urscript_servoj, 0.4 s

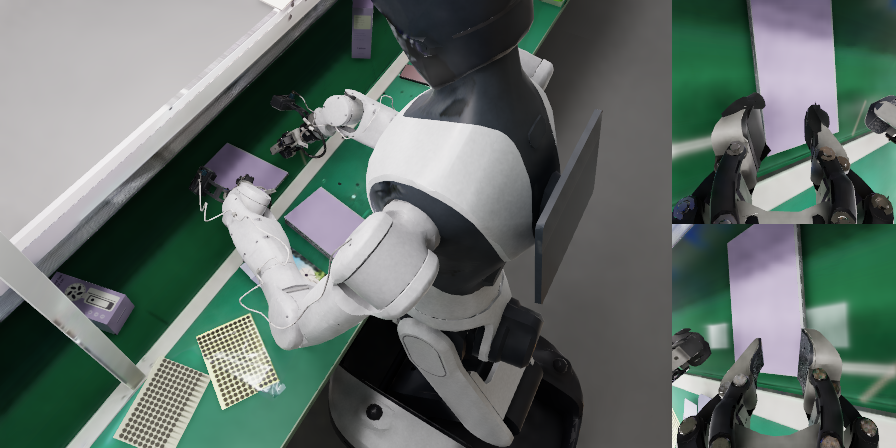R joints -73 -84 87 -87 -50 9 51, 530 -154 61, 67 39 -63, -6 -82 -57, 31. L joints 58 -82 -53 -72 29 18 -31, 539 5 59, 60 -49 -63, -6 -82 58, 32. Camera -132 579 1148, 30 -47 -83, -84 -54 0
servoj([-1.2800, -1.4651, 1.5263, -1.5224, -0.8776, 0.1484, 0.8869]) # right
rq_move(188) # right
servoj([1.0123, -1.4250, -0.9255, -1.2653, 0.5107, 0.3214, -0.5417]) # left
rq_move(188) # left

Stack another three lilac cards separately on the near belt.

servoj([-1.6590, -1.5024, 1.5279, -1.9322, -0.9314, 0.2614, 0.8508]) # right
rq_move(189) # right
servoj([1.2367, -1.2984, -0.9331, -1.6189, 0.5653, 0.3658, -0.6189]) # left
